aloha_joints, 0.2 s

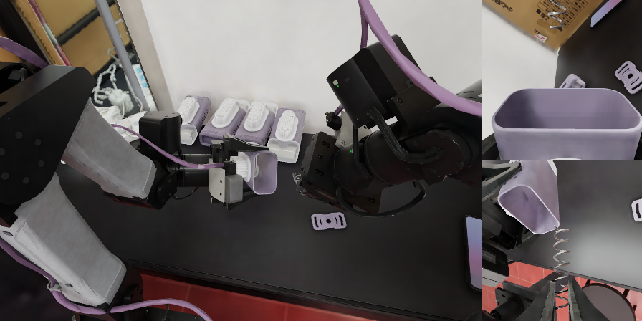R joints 42 61 50 -46 -10 52, 188 -22 195, 29 49 -82, -5 -85 -52, 9. L joints -3 93 19 43 69 82, 266 56 128, 25 -95 -19, -62 -1 -78, 72. Camera -81 0 562, 64 17 -75, 16 -98 -8
[-0.057, 1.624, 0.339, 0.748, 1.203, 1.425, 0.80, 0.729, 1.072, 0.881, -0.796, -0.173, 0.911, 0.10]

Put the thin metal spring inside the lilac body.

[-0.057, 1.624, 0.339, 0.748, 1.203, 1.425, 0.35, 0.743, 1.151, 0.925, -0.765, -0.296, 0.938, 0.00]
